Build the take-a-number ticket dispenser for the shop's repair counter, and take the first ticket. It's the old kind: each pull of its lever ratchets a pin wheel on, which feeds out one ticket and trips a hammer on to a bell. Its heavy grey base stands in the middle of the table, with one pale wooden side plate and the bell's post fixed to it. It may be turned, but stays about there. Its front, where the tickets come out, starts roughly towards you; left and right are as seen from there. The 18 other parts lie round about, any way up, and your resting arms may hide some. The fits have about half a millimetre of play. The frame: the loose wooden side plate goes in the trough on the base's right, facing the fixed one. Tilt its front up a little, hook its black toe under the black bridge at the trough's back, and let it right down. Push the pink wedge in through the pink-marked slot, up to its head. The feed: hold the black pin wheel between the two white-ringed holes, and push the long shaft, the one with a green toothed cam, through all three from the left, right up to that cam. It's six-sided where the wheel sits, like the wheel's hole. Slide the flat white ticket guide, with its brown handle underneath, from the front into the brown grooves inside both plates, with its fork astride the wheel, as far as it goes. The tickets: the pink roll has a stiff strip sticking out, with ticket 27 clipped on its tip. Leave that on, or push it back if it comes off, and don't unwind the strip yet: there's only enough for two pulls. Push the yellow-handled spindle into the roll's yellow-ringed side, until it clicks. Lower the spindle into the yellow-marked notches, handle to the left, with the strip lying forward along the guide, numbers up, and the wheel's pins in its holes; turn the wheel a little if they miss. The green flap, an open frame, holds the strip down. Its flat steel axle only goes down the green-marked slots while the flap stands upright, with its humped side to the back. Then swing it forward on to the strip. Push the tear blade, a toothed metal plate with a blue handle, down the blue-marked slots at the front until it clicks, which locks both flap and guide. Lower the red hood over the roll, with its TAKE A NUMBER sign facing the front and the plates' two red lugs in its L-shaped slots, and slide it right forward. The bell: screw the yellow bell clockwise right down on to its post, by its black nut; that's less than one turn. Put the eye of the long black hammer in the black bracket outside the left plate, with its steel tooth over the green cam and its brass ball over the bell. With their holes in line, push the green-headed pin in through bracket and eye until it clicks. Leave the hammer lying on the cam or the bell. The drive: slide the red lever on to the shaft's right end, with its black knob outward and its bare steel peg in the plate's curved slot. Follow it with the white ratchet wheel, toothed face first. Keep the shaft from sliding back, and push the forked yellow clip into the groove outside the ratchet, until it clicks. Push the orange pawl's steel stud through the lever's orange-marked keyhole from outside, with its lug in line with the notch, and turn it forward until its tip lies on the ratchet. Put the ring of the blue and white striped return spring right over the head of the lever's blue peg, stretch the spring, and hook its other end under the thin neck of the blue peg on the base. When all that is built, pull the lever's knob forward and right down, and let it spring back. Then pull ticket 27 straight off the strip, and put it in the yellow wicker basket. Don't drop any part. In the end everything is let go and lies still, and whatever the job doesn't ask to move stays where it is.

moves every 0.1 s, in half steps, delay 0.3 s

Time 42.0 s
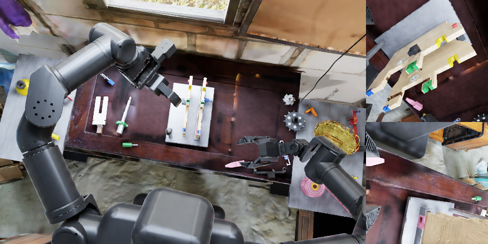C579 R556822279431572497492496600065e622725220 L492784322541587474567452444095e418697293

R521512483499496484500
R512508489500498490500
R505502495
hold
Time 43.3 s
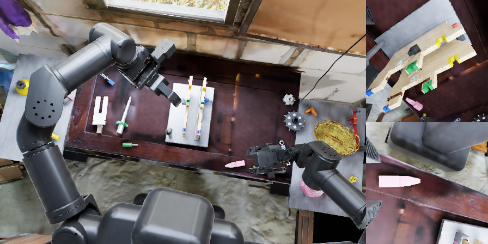C579 R565828272451587494484498599049e624722215 L492784322541587474567452444095e418697293

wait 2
R494512499
R487524498
R483536495
R482540493
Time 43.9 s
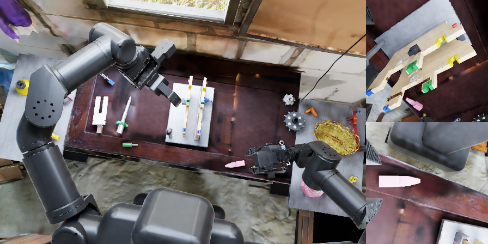C579 R565828273451587494485498599046e624722215 L492784322541587474567452444095e418697293

R482536493
R484532493
R487526497
R491522496
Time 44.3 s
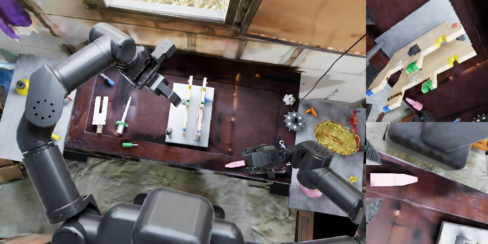C579 R561834272451587494484498599046e622724219 L492784322541587474567452444095e418697293

R493516497
R495512497
R497506496
R500504498
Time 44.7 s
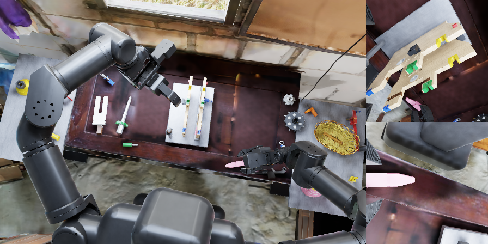C579 R559839272451587494484498599046e621726222 L492784322541587474567452444095e418697293

R500502498
hold
R500500498500500500460
R500500498500500500460
R502502498500500500464
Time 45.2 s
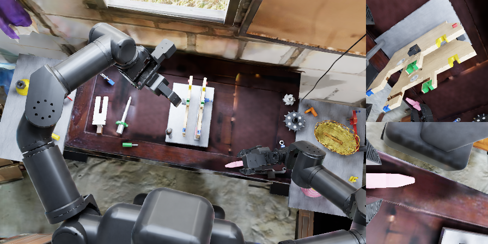C579 R559840272451587494484498599046e621727223 L492784322541587474567452444095e418697293

R502502500500500500482
R502502500500500500482
R502502498500500498482
hold
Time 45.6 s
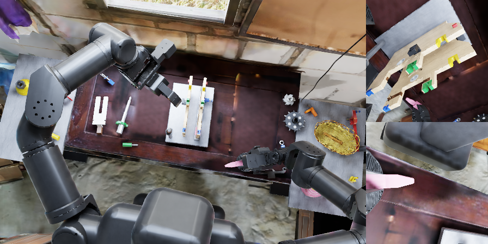C579 R558840272451587494484498599020e621727223 L492784322541587474567452444095e418697293

hold
hold
hold
R502492498 L500498488507498496500
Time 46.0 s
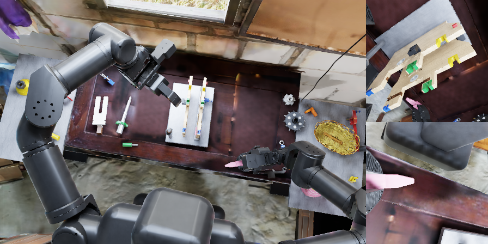C579 R558840272452587494484498599020e621727223 L492784322541587474567452444095e417697293

R502482500 L499498476513496495500
R498458502 L492510449527494490500
R497466505 L495512456523496491500
R495458507 L496516429526496489500
R482458530500508502490 L496536419548490484500
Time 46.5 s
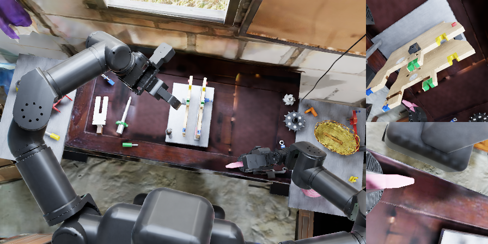C579 R559837271453588493484499599020e622725221 L492785319545588486568457440095e407698288

R465458558501516504490 L494554379553490481500
R444478587500520502490 L497570364551490479500
R437498603500526502490 L499578365547490478500
R437504601500526502490 L496592370543490481500
